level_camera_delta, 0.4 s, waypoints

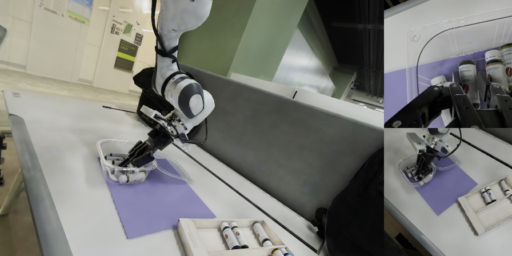R -103 315 537, -52 77 -37, -40 17 90, 27. Camera 345, 9 24 97, 94 -34 0

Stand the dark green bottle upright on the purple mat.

R502508504502498501499
